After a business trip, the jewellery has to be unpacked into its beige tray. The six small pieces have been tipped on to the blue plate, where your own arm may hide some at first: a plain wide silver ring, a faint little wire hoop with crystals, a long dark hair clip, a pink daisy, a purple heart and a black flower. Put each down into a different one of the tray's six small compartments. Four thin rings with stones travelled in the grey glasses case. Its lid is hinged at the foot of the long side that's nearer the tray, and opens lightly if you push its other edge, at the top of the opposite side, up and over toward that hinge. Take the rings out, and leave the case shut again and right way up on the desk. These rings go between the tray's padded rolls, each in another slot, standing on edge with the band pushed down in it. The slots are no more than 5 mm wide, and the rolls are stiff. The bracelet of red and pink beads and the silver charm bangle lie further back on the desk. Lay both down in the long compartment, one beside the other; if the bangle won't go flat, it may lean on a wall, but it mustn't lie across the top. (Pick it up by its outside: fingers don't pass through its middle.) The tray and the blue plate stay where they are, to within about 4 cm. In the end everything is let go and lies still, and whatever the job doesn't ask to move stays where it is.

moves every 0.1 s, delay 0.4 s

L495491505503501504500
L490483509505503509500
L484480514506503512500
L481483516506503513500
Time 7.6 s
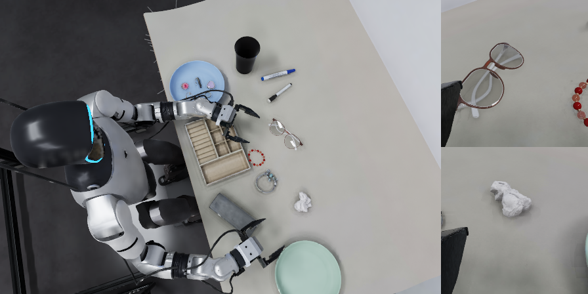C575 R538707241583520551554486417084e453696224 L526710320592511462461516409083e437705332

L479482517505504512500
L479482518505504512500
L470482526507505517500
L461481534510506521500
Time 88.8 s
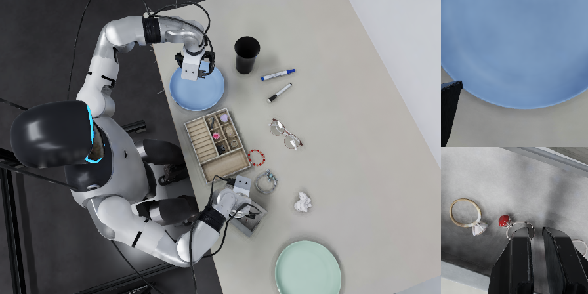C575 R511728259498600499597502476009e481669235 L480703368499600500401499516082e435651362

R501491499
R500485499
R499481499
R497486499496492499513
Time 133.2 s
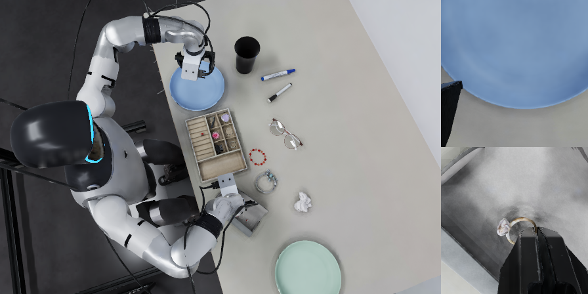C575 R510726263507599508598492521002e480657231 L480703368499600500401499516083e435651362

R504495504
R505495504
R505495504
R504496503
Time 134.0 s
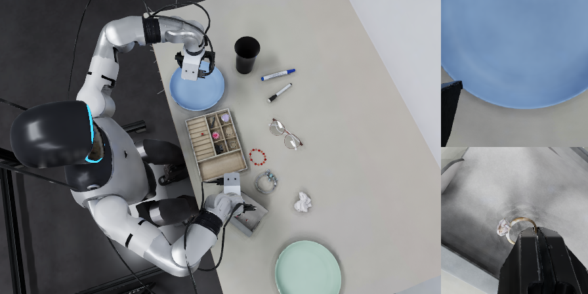C575 R511725262509599507599491505002e480657232 L480703368499600500401499516083e435651362

R501499498500518500500
R500500498500524500500
R498501497500526501500
R498501497500526501500
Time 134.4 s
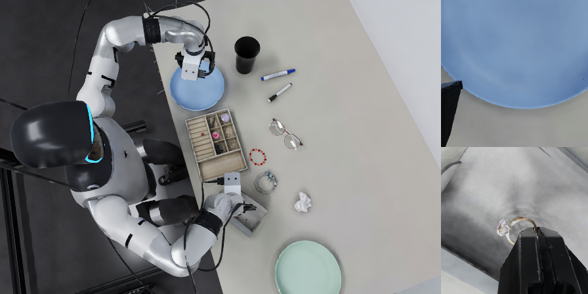C575 R511724263510599508599490503002e481658232 L480703368499600500401499516083e435651362

R497501497500526501500
R497502497499522501500
R496503497500519501500
R498504498500511501500
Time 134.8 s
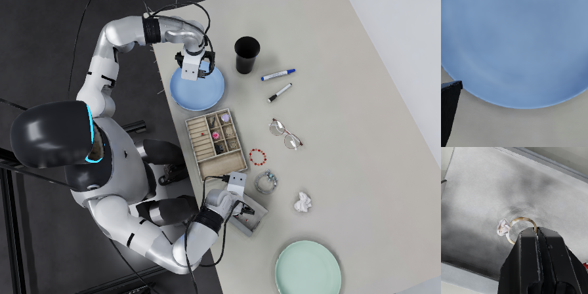C575 R511724262512599505597489478002e481659233 L480703368499600500401499516083e435651362

R498505500500505501500
R499504501
R498505500
R498504500
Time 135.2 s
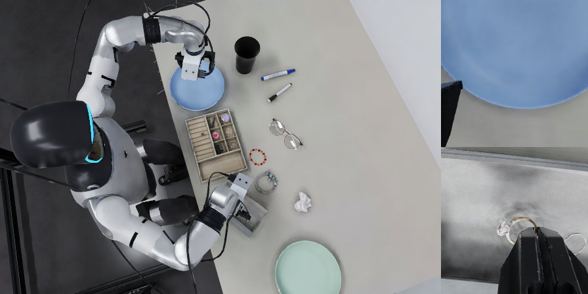C575 R511725261513599501588489454002e481663234 L480703368499600500401499516083e435651362

R499503501
R499502501500500501508
R498502501500500501508
R498502500500499501506
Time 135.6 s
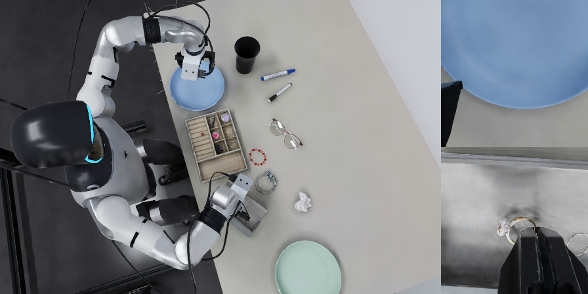C575 R511726261513599501587489452002e481664234 L480703368499600500401499516083e435651362

R499502501
R499502500
R500501498
R500496499
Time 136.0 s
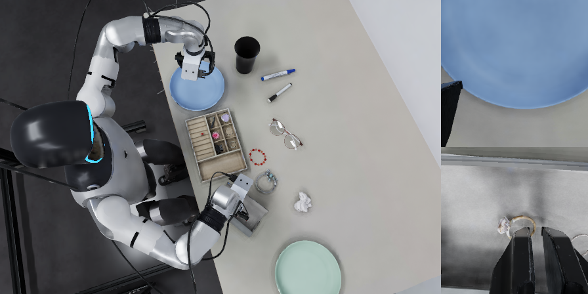C575 R511726261512599501587490451008e481664234 L480703368499600500401499516083e435651362

R500492499
R500484499
R500479501e500481499
R499483502498490492515e497483494
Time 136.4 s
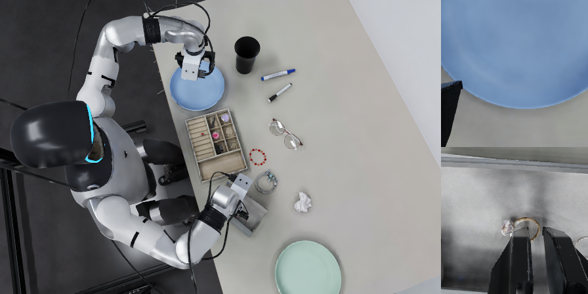C575 R510727261512599501587491452009e482664234 L480703368499600500401499516083e435651362

R497492501495480486515
R494498502489469483508
R497498504484464482500
R497498503478462487500
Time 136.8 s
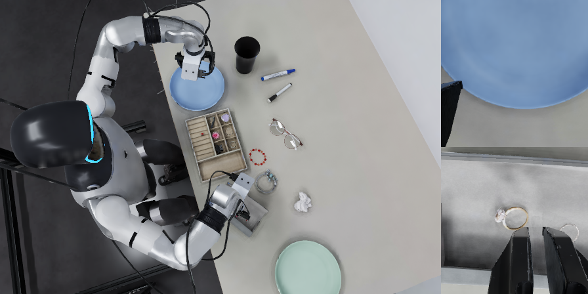C575 R512720261516599500588486454015e481660233 L480703368499600500401499516083e435651362

R498497502474462493500
R497499500476469500500
R497502496479477505500
R496504495481481508500
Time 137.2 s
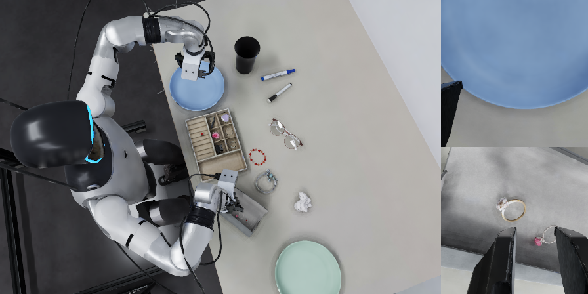C575 R510719262536593495593464496023e481656234 L480703368499600500401499516083e435651362

R497503496482482508500
R498503495481481511500
R498503496479479515500
R499503496483484513500
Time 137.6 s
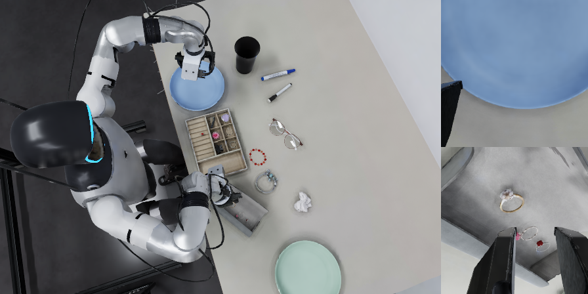C575 R509718264536592485588471537023e483650242 L480703368499600500401499516083e435651362

R500502494488489510500
R501501494494496505500
R502500496497498502500
R502499497
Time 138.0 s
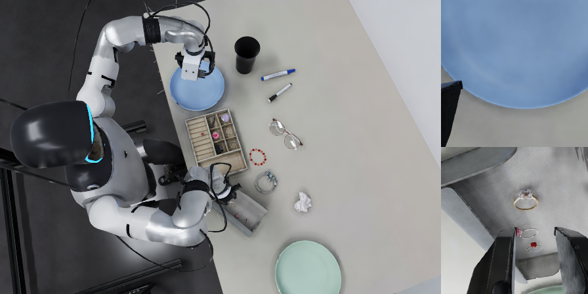C575 R507719265528592473579494561023e483646248 L480703368499600500401499516083e435651362

R503499497
R503499497
R503499498
R502499498
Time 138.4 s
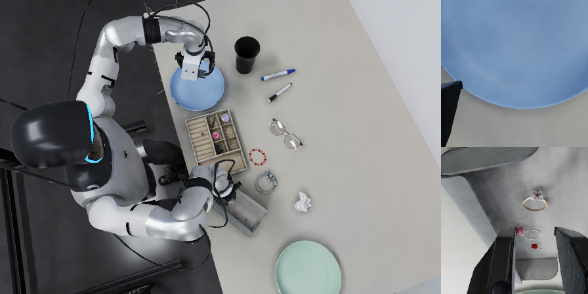C575 R507720264524592470576501565023e483645250 L480703368499600500401499516083e435651362

hold
hold
hold
hold
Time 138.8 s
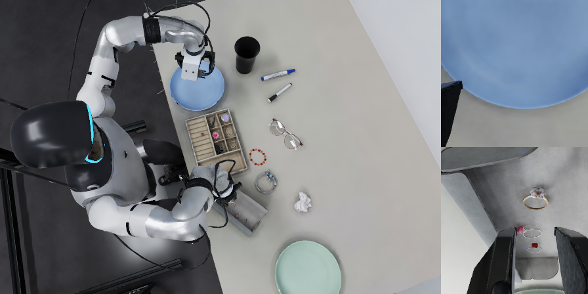C575 R507720264524592469576501565023e483645250 L480703368499600500401499516083e435651362

hold
R498506503500500500496
R497512505
R496516506
R496517506
R497514504
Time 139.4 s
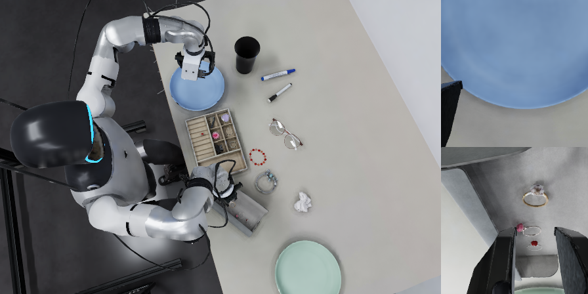C575 R507720263525592469576502565023e483645251 L480703368499600500401499516083e435651362

R498510502
R499506501
R498504501
R498504500
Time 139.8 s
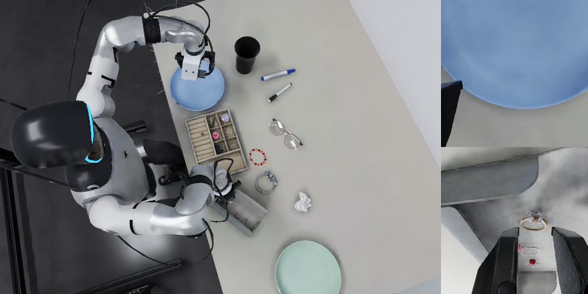C575 R507725265525592468576502565020e484649253 L480703368499600500401499516083e435651362

R499506499
R499506499
R499506500
R498504500500499500494
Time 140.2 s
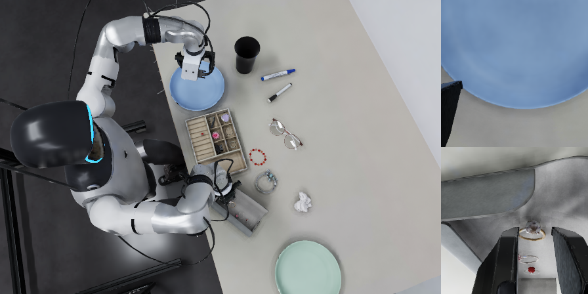C575 R507726265525591469576501565020e485651253 L480703368499600500401499516083e435651362

R498503499500499500494
R498503499500500501490
R497503499500500501491
R498502499500500501494
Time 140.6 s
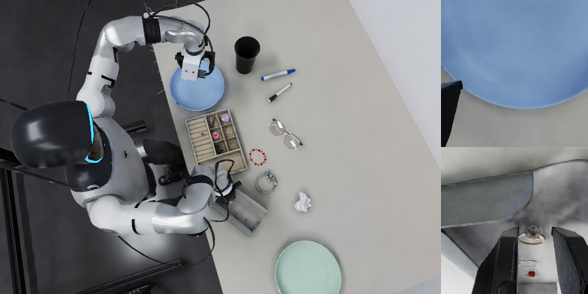C575 R507727265525592469576501564019e485651253 L480703368499600500401499516083e435651362

R498501499500500501495
R498501499500500501495
R498501499500500501495
R498501499500500501504
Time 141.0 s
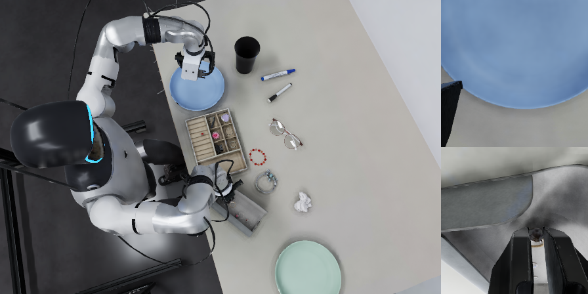C575 R507727265526592469576500565008e485652253 L480703368499600500401499516083e435651362

hold
hold
hold
hold
hold
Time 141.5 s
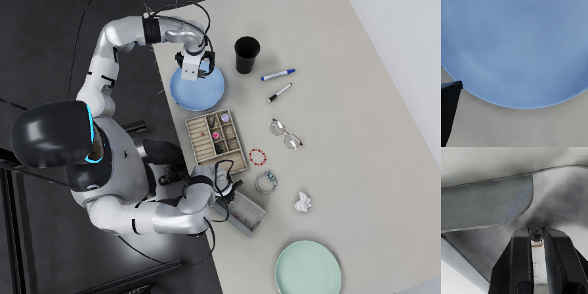C575 R507728265525592470576500565008e485652253 L480703368499600500401499516083e435651362

hold
hold
R500495500
R500490500
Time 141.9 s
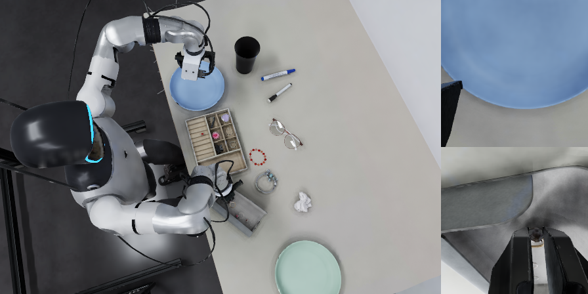C575 R507728265525592470576500565008e485651253 L480703368499600500401499516083e435651362

R501479501
R504469503
R498471512508501500500
R492477521516501502500
R485482534525502505500
R483483544530502506500
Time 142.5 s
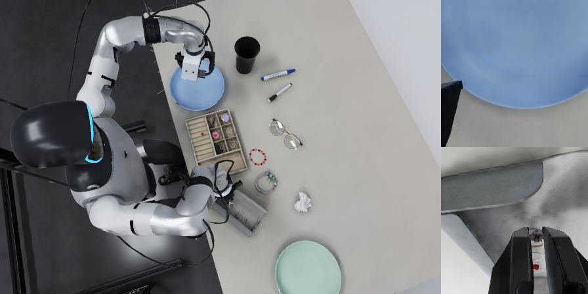C575 R507722264524592469576502565008e484648251 L480703368499600500401499516083e435651362

R481485550532502507500
R480487552533502508500
R479488552533503509500
R479488552533503509500
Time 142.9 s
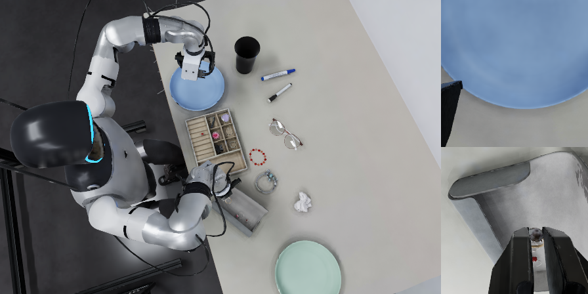C575 R503717270518597486579494561008e482643245 L480703368499600500401499516083e435651362

R480489553533503510500
R480489553533502511500e502525491
R481490552532502511500e503529494
R485489552532503511500
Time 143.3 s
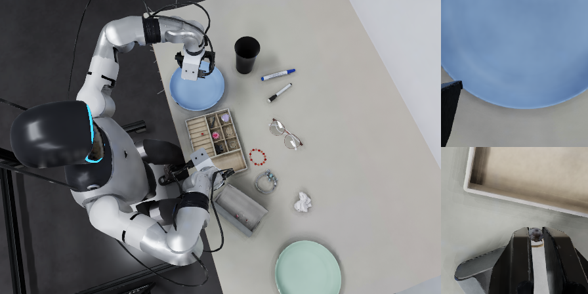C575 R494714286505597525585483550008e481647238 L480703368499600500401499516083e435651362

R488490546528502509500
R491492539525502508500
R496492528518501504500
R499492520512501501500
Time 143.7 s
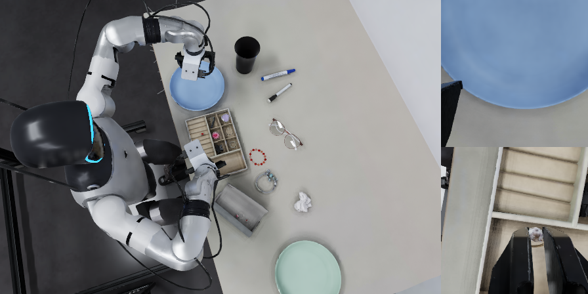C575 R486715299492584553589482541008e482656235 L480703368499600500401499516083e435651362

R502491513507500499500
R502491509505500499500
R503491507504500498500
R502492507503500498500
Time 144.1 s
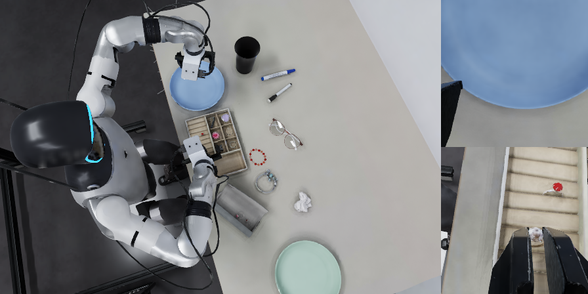C575 R482716309485567572593484534008e482664235 L480703368499600500401499516083e435651362

R502492506503500498500
R502492506503500498500
R501494505
R501496503
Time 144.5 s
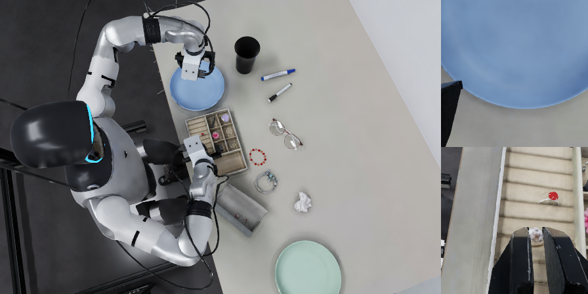C575 R482716310485566574593484533008e482665236 L480703368499600500401499516083e435651362

R500497502
hold
hold
hold
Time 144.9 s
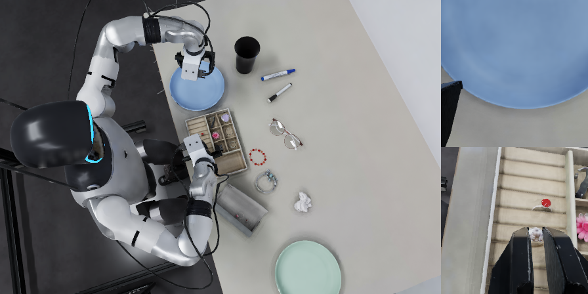C575 R483715311486565575593482532008e482665236 L480703368499600500401499516083e435651362

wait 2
R500504501
R500509503
R501510502
R502510499
R501508497
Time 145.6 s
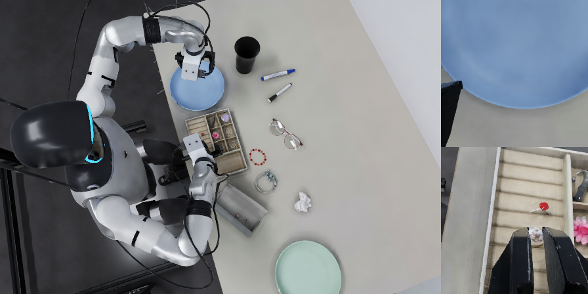C575 R483714312486564575593481533008e482665236 L480703368499600500401499516083e435651362

R500507498
R500505498
R500504498
R499504497
